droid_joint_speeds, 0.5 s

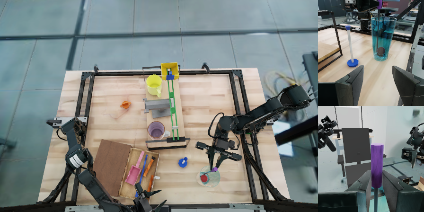R joints 17 80 18 58 -55 -2, -221 -206 202, -94 33 -4, 33 94 0, 13. L joints -54 145 117 -37 -73 -64, -326 10 126, 49 -84 -24, -86 -50 0, 40. Camera -304 5 1036, 40 1 -92, -1 -100 -2

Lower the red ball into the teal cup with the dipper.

[0.00, 0.07, -0.02, 0.10, -0.01, 0.00, 0.62, 0.00, 0.00, 0.00, 0.00, 0.00, 0.00, 0.50]
